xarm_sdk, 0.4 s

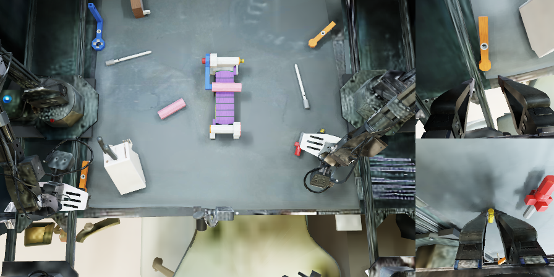R -109 -305 15, 31 -10 -94, 28 96 -1, 9. L -264 407 74, 13 -4 -99, -19 -98 1, 39. Camera -291 28 1039, 18 1 -98, -1 -100 -1
right.set_servo_cartesian([-108.6, -305.1, 14.8, -179.7, 19.2, 163.8])
right.set_gripper_position(121)
left.set_servo_cartesian([-263.9, 406.7, 73.6, 179.4, -7.9, -10.7])
left.set_gripper_position(522)

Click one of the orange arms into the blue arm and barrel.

right.set_servo_cartesian([-108.4, -296.8, 54.3, -179.7, 19.2, 167.3])
right.set_gripper_position(0)
left.set_servo_cartesian([-258.2, 404.8, 62.1, 179.9, -7.7, -10.8])
left.set_gripper_position(528)
